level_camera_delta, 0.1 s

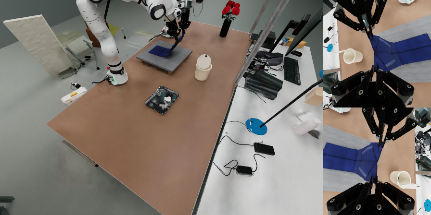R 122 556 1168, 35 92 16, 90 -29 -34, 12. L 197 554 1281, -3 91 -41, -69 28 67, 12. Camera 862, -1 81 59, 100 2 0

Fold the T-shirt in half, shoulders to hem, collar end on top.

R498498498500500500488 L501501502501502498488
